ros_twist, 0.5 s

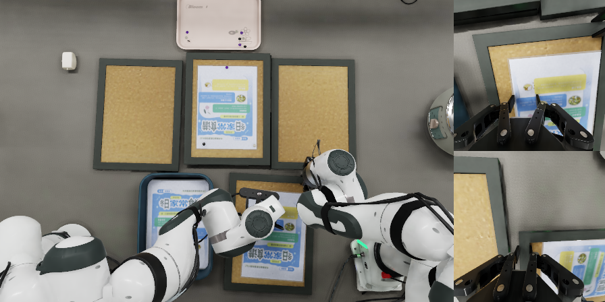R 222 -274 24, -11 5 -99, -99 6 11, 26. L 90 -97 23, -5 -4 -100, -15 -99 4, 55. Camera 209 -1 1267, 9 0 -100, 0 -100 0

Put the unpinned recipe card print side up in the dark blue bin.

right_twist: {linear: {x: -0.001, y: 0.001, z: 0.000}, angular: {x: 0.00, y: 0.00, z: 0.01}}
right_gripper: {position: 0.000}
left_twist: {linear: {x: -0.001, y: -0.007, z: 0.000}, angular: {x: 0.00, y: 0.00, z: 0.00}}
left_gripper: {position: 0.055}
